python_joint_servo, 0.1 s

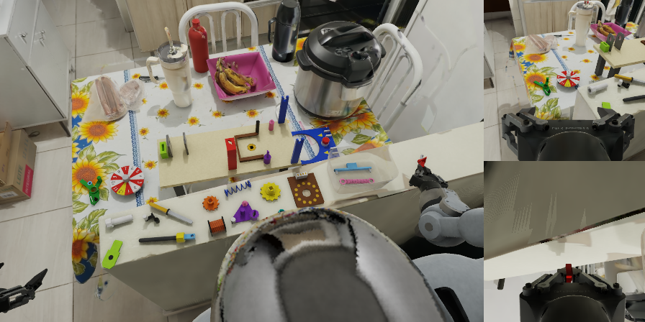R joints -64 -24 -31 126 -71 -40 -35, 350 -595 190, 72 -48 -50, 55 83 1, 10. L joints 143 -53 -112 -120 -52 35 52, 293 468 295, 73 -30 -61, -37 -93 2, 102. Camera 4 48 1019, 51 -13 -85, -25 -97 0
right.servo_j([-1.123, -0.421, -0.536, 2.199, -1.235, -0.699, -0.613])
right.gripper.move(0.010)
left.servo_j([2.499, -0.918, -1.962, -2.102, -0.902, 0.607, 0.913])
left.gripper.move(0.102)

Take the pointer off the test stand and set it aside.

right.servo_j([-1.123, -0.419, -0.537, 2.198, -1.235, -0.701, -0.612])
right.gripper.move(0.000)
